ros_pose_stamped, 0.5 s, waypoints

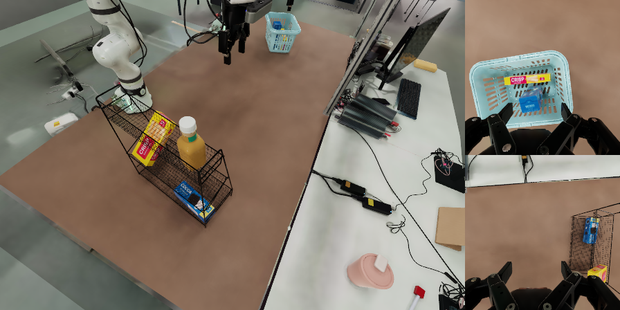R 571 -522 475, 10 -2 -100, -7 -100 1, 89. L 454 554 295, 3 6 -100, 39 -92 -4, 89. Camera 860 -1146 865, -22 54 -81, 88 47 7
right_pose: {position: {x: 0.5715, y: -0.5221, z: 0.4749}, orientation: {x: 0.998, y: -0.033, z: 0.049, w: 0.006}}
right_gripper: {position: 0.0892}
left_pose: {position: {x: 0.4540, y: 0.5536, z: 0.2952}, orientation: {x: -0.980, y: -0.196, z: -0.022, w: 0.026}}
left_gripper: {position: 0.0894}

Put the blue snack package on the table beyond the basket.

left_pose: {position: {x: 0.3850, y: 0.5685, z: 0.2302}, orientation: {x: -0.959, y: -0.280, z: -0.049, w: 0.014}}
